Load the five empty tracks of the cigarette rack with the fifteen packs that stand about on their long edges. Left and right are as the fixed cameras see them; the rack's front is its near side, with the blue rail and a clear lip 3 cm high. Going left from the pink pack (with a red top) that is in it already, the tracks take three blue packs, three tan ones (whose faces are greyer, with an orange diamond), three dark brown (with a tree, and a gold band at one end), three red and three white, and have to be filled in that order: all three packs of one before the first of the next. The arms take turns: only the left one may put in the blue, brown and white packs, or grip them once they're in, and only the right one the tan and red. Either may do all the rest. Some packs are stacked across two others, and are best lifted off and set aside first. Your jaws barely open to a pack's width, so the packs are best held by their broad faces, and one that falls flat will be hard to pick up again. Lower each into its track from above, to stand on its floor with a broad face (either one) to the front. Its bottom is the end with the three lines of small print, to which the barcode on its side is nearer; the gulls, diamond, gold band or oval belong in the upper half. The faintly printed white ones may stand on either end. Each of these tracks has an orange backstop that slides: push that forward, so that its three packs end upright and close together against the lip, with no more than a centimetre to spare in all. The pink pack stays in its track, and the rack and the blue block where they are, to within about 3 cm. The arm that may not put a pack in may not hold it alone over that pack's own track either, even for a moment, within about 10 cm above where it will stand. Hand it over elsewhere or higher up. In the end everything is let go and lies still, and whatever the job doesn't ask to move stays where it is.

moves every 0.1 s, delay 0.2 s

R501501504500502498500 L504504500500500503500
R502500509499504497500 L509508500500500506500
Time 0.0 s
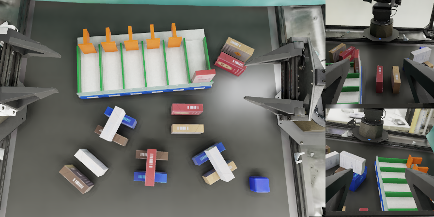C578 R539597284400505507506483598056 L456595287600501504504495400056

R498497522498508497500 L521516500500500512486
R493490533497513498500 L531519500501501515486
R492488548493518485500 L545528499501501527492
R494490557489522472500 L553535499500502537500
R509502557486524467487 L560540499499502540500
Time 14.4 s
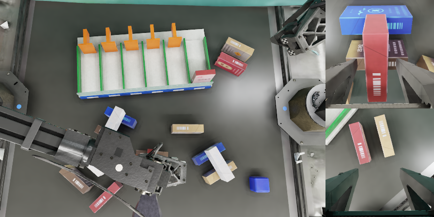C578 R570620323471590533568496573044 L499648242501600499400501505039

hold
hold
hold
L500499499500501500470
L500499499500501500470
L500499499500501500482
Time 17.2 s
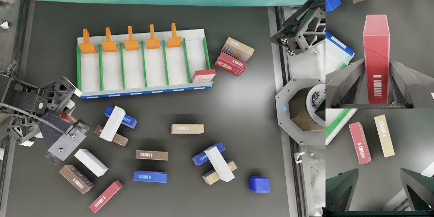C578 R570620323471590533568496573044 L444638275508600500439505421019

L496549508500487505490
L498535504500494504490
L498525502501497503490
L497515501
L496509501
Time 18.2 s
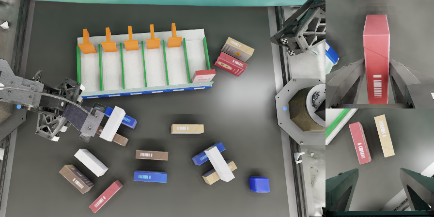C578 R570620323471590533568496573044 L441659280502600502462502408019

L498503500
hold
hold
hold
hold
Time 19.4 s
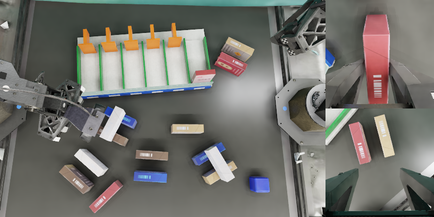C578 R570620323471590533568496573044 L440662280501600501463502407019

hold
L500500501499500500521
L500500501499500500521
L500500501499500500515
hold
hold
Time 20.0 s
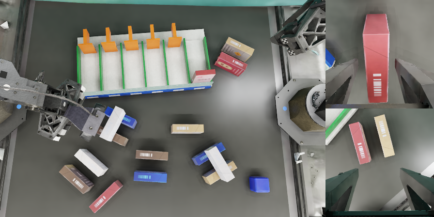C578 R570620323471590533568496573044 L440662280501600501462501407038

hold
hold
L500495500
L500489500
L501477500
L503466499500499499500
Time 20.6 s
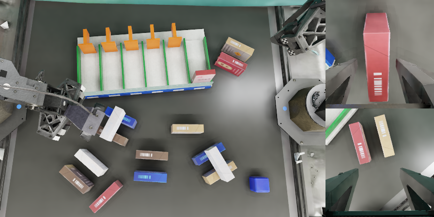C578 R570620323471590533568496573044 L439662280500600500462500407039

L511460497500490498500
L518459496500481499500
L525461494501471499500
L530463492501466499500
L531468490501464500500
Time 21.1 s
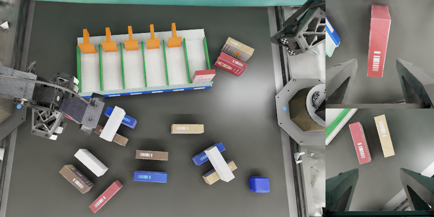C578 R570620323471590533568496573044 L441649279499600501479500402039

L532471489501463500500
L532475490501463499500
L533478490501463499500
L533480490501463499500
L533482490501462499500
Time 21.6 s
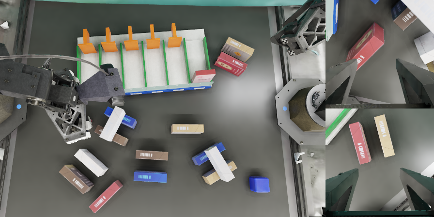C578 R570620323471590533568496573044 L451637276497600502538503408039

L532487490502463498500
L531490490502464498500
L526498491501472498500
L522504493501478497500
L514507495501488497500
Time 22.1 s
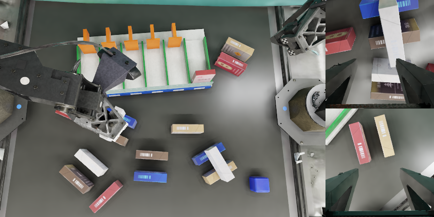C578 R570620323471590533568496573044 L463634271495600503584505446039

L509507496500496497500
L505502497
L502500498
L500499498
hold
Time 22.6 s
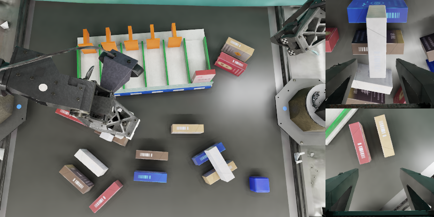C578 R570620323471590533568496573044 L467637269497600502591503459039

L500498498
L500498499
L500498499
L500498499
L501498499
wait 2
L501498500
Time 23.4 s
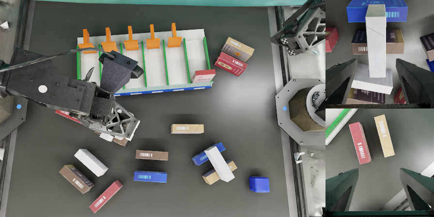C578 R570620323471590533568496573044 L467637269497600502591503459039

hold
L501506501
L501514501
L501524501
L499532502
L498529502
L498523502
L498514501
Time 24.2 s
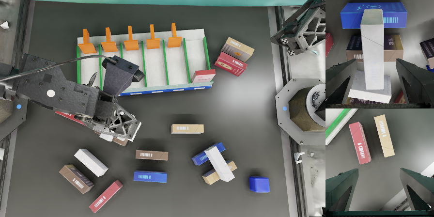C578 R570620323471590533568496573044 L468644269499600502591502459039

L498508501
L497505501
L497505502
L497505502
L498504501
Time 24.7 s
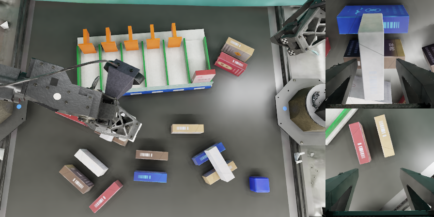C578 R570620323471590533568496573044 L468647269499600502591502459039

L499503500
L500501500
hold
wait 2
L499499500500499500470
L499499500500499500470
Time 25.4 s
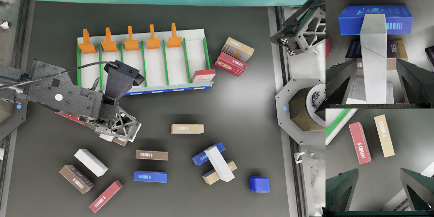C578 R570620323471590533568496573044 L467649269498600502591503459039

L500500500500499500482
L500500500500499500491
L500500500500499500491
L500500500500500500491
L500493500
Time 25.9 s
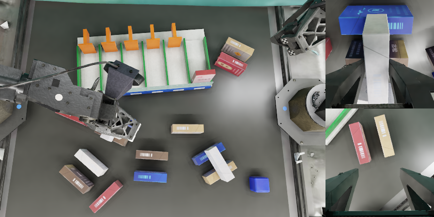C578 R570620323471590533568496573044 L467649269498600503591503459019

L500487500
L502472500
L504460499
L499460504500500498490
L492466509
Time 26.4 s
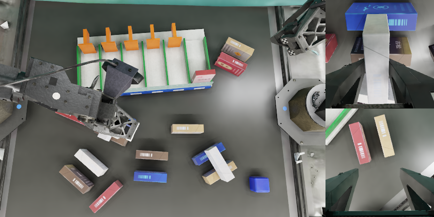C578 R570620323471590533568496573044 L466645269495600503591505459019

L478478522500498499490
L465488533500497500490
L452502542500494501490
L445510546500492501490
L443517546500490500490
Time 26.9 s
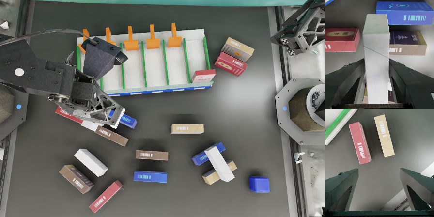C578 R570620323471590533568496573044 L457635277495600503592506461019

L443522546500487499490
L445528546500484498490
L446531545500481498490
L453533538501481498490
L460534532501482499490
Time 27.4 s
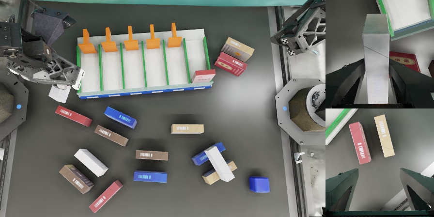C578 R570620323471590533568496573044 L431644296496600501598504480019

L474534520500488500490
L485533512500493500490
L493526504
L497519501
L498510501
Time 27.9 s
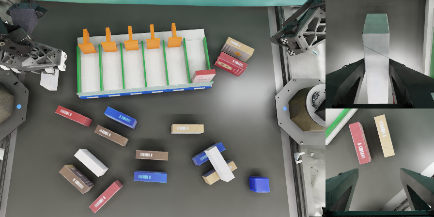C578 R570620323471590533568496573044 L418657306498600502600502501019

L498506500
L499503500
L498503500
L499503500
L499503500
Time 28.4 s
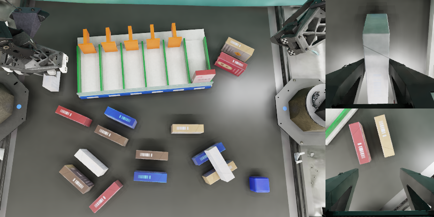C578 R570620323471590533568496573044 L418660306498600502600502501019

L499502500
hold
hold
hold
hold
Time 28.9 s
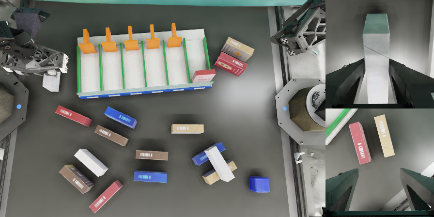C578 R570620323471590533568496573044 L418661306498600502600502501019

L500503500
L500506500
L500505500
L500504500
L499502499
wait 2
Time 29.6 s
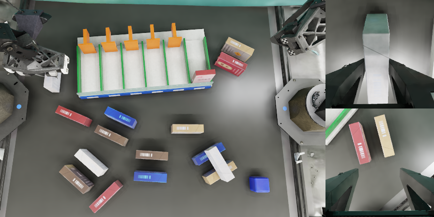C578 R570620323471590533568496573044 L418662306497600501600503501019

hold
hold
L501500500501500500521
L500500500500500500521
L500500500500500500515
hold
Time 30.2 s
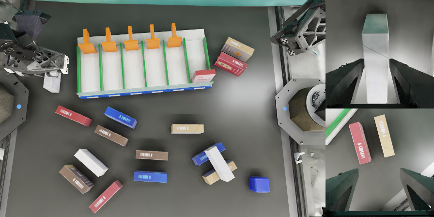C578 R570620323471590533568496573044 L418663306497600502600503501031

hold
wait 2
L500495500
L500490500
L501479500
L504470502
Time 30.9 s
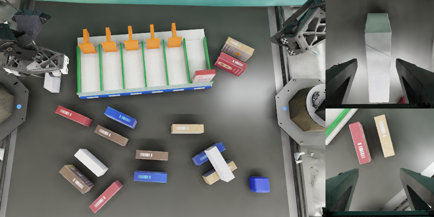C578 R570620323471590533568496573044 L417662306497600501600503501039

L515468498500508499500
L524470493498516498500
L539473484496528497500
L549474478495535496500
L556477474494539496500
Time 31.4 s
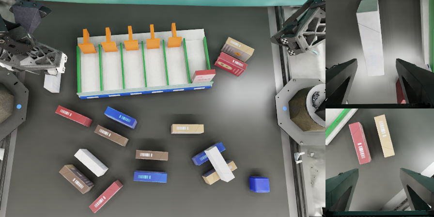C578 R570620323471590533568496573044 L419653304496600500600504492039

L560478472493539495500
L563479471492539493500
L565479470492538491500
L567479468492537489500
L568479467492537488500
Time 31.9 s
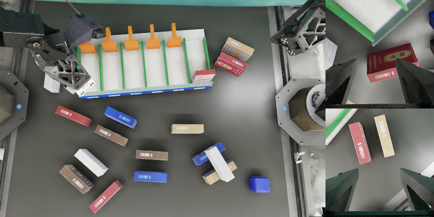C578 R570620323471590533568496573044 L444644294498599489574494433039

L569480466493538486500
L570480466492537484500
L571481466493536482500
L571481465493536480500
L572480465493535478500
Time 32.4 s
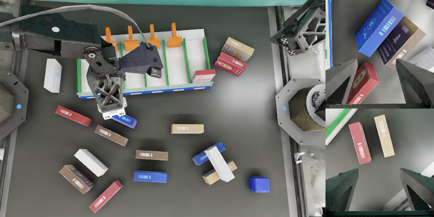C578 R570620323471590533568496573044 L474640282504597477521476405039

L571480465493534477500
L570481465494533475500
L570481465494533474500
L569481464495532472500
L567481465496531471500
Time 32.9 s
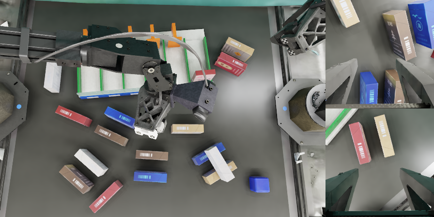C578 R570620323471590533568496573044 L505639269515591462461470413039

L559482468496526472500
L553483471497523473500
L543485476497517477500
L535487480497513480500
L523488485498507486500
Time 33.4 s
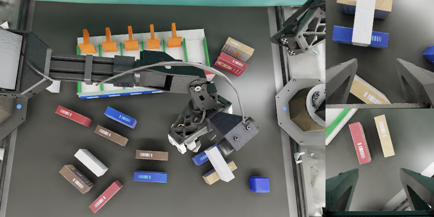C578 R570620323471590533568496573044 L532640256526582449420489441039

L514489490498503491500
L508483493498501493500
L506479495498500494500
L505477496498500495500
L504478496498500495500
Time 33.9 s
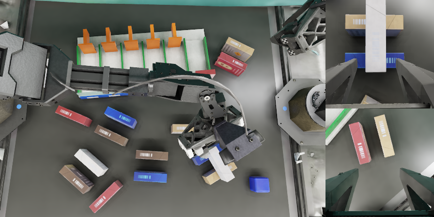C578 R570620323471590533568496573044 L538644252530579446415497448039

L504478496498500495500
L504478496498500495500
L503479497499501495500
L503480498499501496500
L502484499500500497500
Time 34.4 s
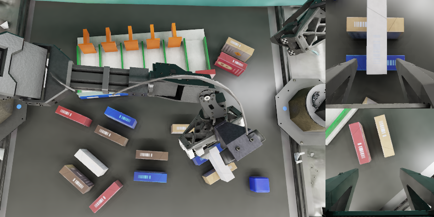C578 R570620323471590533568496573044 L539643251531578445415497448039

L501490500
L500495500
hold
hold
hold
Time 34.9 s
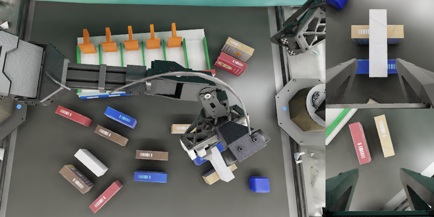C578 R570620323471590533568496573044 L540639251533577445414500448039

hold
L501506497
L501511495
L502522492
L501533492
L500536493
L499536496500501503500
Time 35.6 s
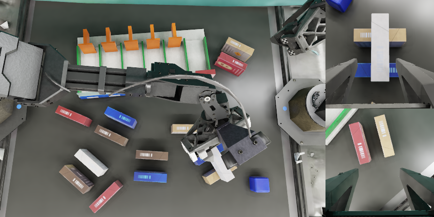C578 R570620323471590533568496573044 L541639250535576445415502448039

L498528498500501503500
L497522499500500504500
L497519499500500504500
L497518499500500503500
L497518499500500503500
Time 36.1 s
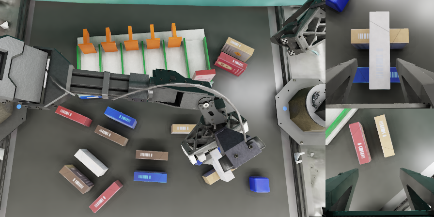C578 R570620323471590533568496573044 L542644248536576445414503448039

L497517499500500503500
L497513498
L498509499
L499505499
L500502500
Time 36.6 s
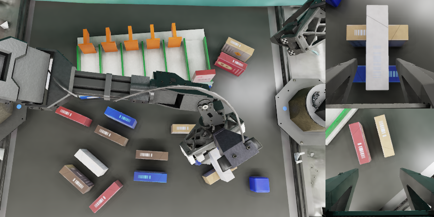C578 R570620323471590533568496573044 L541648248534576445415501448039

hold
hold
hold
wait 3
L500499500500500500470
L500499500500500500470
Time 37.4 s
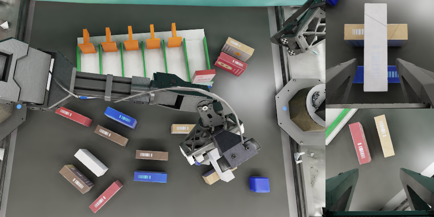C578 R570620323471590533568496573044 L541649248534577445415500448039

L500499500500500500482
L500500500500500500491
L500499500500500500491
L500500501500500500491
L500493500
L500486501
L503475503500497501490
L506465506501494500490
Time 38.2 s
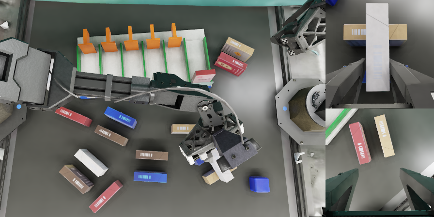C578 R570620323471590533568496573044 L541649248533577445414500448019

L515472519504483501490
L523482530506472503490
L530491539506464501490
L534502543506460499490
L535517547504458497490
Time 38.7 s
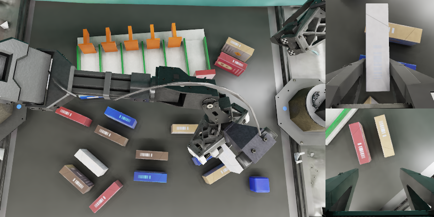C578 R570620323471590533568496573044 L543643253538581455426497433019

L536520548503458495490
L533524544502464493490
L530526541501469491490
L523527531501478491490
L517527523501486493490
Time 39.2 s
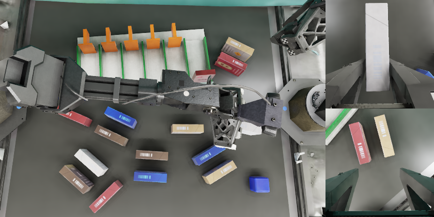C578 R570620323471590533568496573044 L556652273558581491485500401019

L510522515501493496490
L505518510502497498490
L503507508
L502503507
L500503506
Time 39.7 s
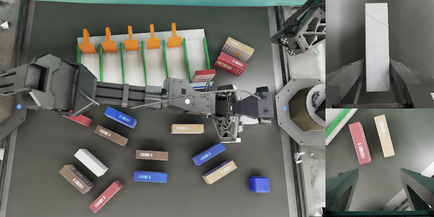C578 R570620323471590533568496573044 L560663278563577501501501400019

L500502507
L500503506
L500503506
L500502506
L500501505
L499502505
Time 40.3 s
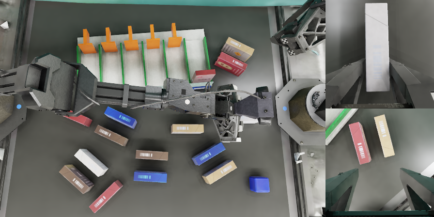C578 R570620323471590533568496573044 L561663279564577502502502400019

L499502505
L499503504
L499502504
L499502504
L499502504
L499502504
L499502504
L499502504500500500521
L499502504500500500521
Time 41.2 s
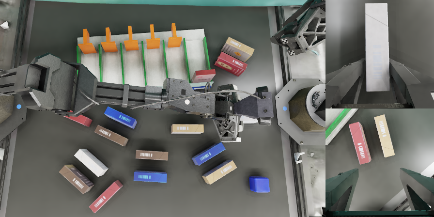C578 R570620323471590533568496573044 L561663279564576502502502400019

L500499504500500500515
L502495498
L502495493
L502495493
L502495494
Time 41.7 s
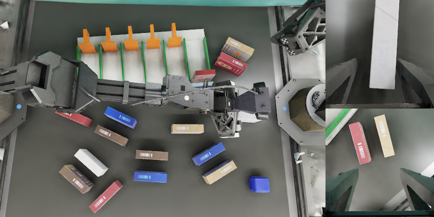C578 R570620323471590533568496573044 L560665282563577504503502400039

L500489494
L498484495
L494469497
L490457497499500500500
L477455486498500507500
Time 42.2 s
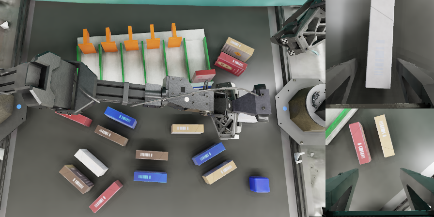C578 R570620323471590533568496573044 L560664281563578503502502400039

L465461476497500513500
L450470461497500521500
L441475451497501525500
L436482447498502527500
L434484448498502528500
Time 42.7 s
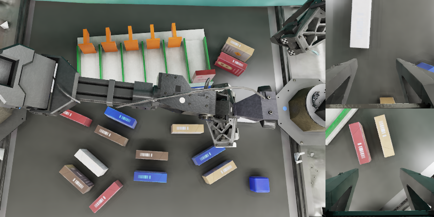C578 R570620323471590533568496573044 L547650272548588500502499400039

L434489450500502528500
L436489452502503528500
L442492456503504525500
L445500457504504523500
L456514468504503519500
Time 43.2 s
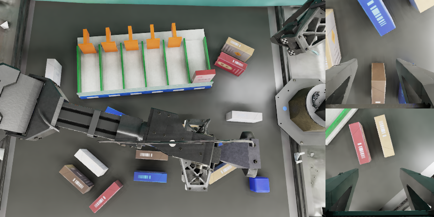C578 R570620323471590533568496573044 L519646249507600499499499400039

L466520477504502515500
L480521489503501510500
L490519498502500506500
L494515502501499504500
L495510503501499503500
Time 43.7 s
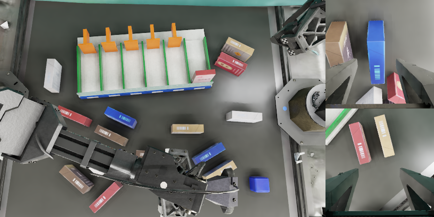C578 R570620323471590533568496573044 L504649236486599503493502400039

L496507503
L497506503
L497506503
L497506503
L498504503
L498503502
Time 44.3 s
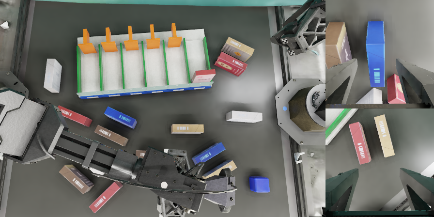C578 R570620323471590533568496573044 L503651236484599503493502400039

L499502502
hold
hold
hold
hold
